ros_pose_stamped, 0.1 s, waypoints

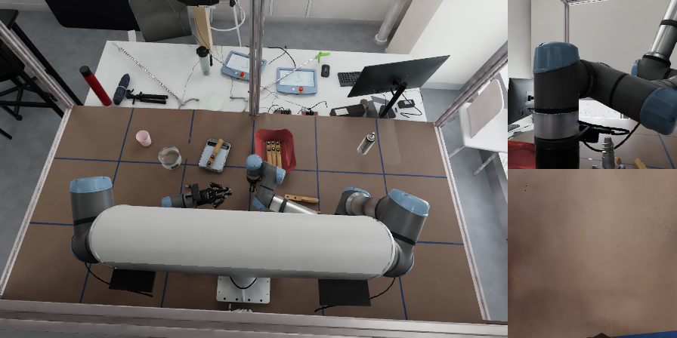R 463 -21 48, 0 0 -100, -99 11 0, 19. L 355 98 223, 25 -97 1, -97 -25 0, 21. Camera -155 -25 1609, 42 0 -91, 4 -100 2
right_pose: {position: {x: 0.4628, y: -0.0209, z: 0.0482}, orientation: {x: 0.667, y: -0.745, z: -0.001, w: 0.001}}
right_gripper: {position: 0.0188}
left_pose: {position: {x: 0.3552, y: 0.0984, z: 0.2233}, orientation: {x: 0.558, y: -0.431, z: 0.562, w: 0.432}}
left_gripper: {position: 0.0207}

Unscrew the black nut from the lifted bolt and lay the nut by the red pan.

right_pose: {position: {x: 0.4630, y: -0.0221, z: 0.0144}, orientation: {x: 0.664, y: -0.748, z: -0.001, w: 0.002}}
right_gripper: {position: 0.0003}
left_pose: {position: {x: 0.3552, y: 0.0984, z: 0.2229}, orientation: {x: 0.556, y: -0.433, z: 0.561, w: 0.434}}
left_gripper: {position: 0.0000}
